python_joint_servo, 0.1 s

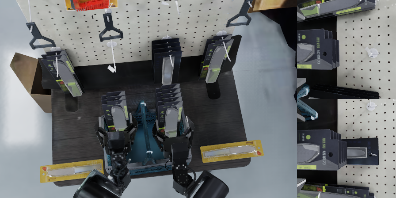R joints -2 -19 43 -105 -20 8 -45, 487 -53 276, 99 1 -14, 1 -100 1, 90. L joints 1 20 -30 -115 25 24 39, 509 124 291, 97 2 -25, 2 -100 0, 91. Camera 137 57 1412, 35 -4 -94, -10 -99 0
right.servo_j([-0.026, -0.324, 0.756, -1.837, -0.345, 0.144, -0.793])
right.gripper.move(0.090)
left.servo_j([0.021, 0.348, -0.519, -2.009, 0.442, 0.420, 0.687])
left.gripper.move(0.091)

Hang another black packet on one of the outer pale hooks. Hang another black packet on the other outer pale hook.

right.servo_j([-0.056, -0.318, 0.744, -1.807, -0.367, 0.151, -0.768])
right.gripper.move(0.091)
left.servo_j([-0.014, 0.332, -0.517, -1.959, 0.444, 0.413, 0.669])
